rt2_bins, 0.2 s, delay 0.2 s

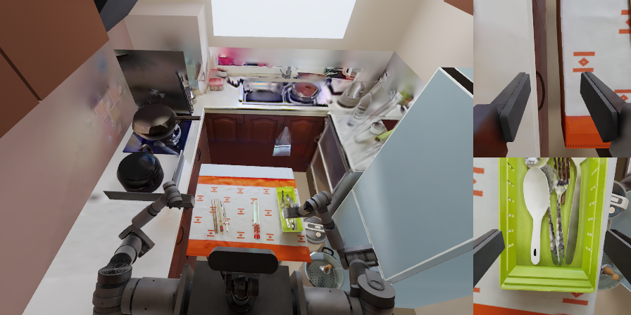R 486 -292 100, 31 4 -95, 12 -99 0, 73. L 473 333 153, 18 1 -98, 0 -100 -1, 36. Camera -110 5 1261, 66 3 -75, 5 -100 0

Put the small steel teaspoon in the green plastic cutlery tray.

0 129 130 135 129 127 128 1 128 128 128 128 128 128 139
